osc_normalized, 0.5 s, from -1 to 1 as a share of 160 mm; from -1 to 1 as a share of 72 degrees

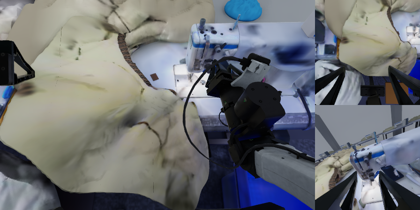R 383 -195 197, 100 0 -5, -2 -94 -34, 49. L 272 278 311, 48 1 -88, 2 -100 0, 98. Camera 62 -7 546, 50 -1 -87, -2 -100 0

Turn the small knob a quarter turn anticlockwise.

[0.140, 0.005, 0.009, 0.234, -0.003, -0.007, 0.31, 0.000, 0.000, 0.000, 0.000, 0.000, 0.000, -1.00]
